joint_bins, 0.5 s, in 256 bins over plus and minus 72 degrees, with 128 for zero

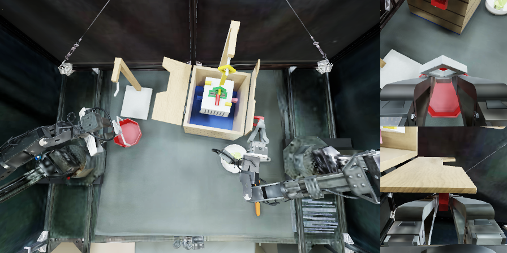R joints 18 4 35 -71 110 38, 116 -208 261, 99 -15 0, 2 11 99, 12. L joints 45 -53 62 -26 43 36, 112 268 185, 22 -67 -71, -94 -34 2, 20. Camera -1 1 881, 17 2 -98, 0 -100 -2

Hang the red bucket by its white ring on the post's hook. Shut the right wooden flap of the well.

122 141 111 123 124 62 19 104 131 123 191 127 36 54
